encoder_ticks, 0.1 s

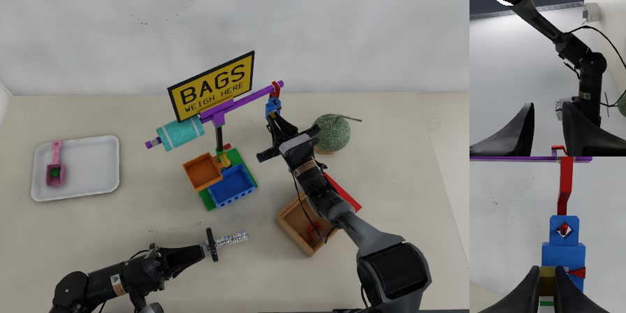R joints 19 98 -48 -10 -54 7, 457 -114 290, 89 45 9, 44 -90 4, 12. L joints -20 43 -23 73 -57 29, 126 62 356, 28 -96 7, 11 -4 -99, 23. Camera -2 -7 1046, 43 -1 -90, -2 -100 0
2268,3166,1504,1932,1431,2122,12,1823,2532,1791,2875,1400,2378,23

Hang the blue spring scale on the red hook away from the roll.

2275,3166,1508,1943,1424,2112,0,1823,2532,1791,2875,1400,2378,24
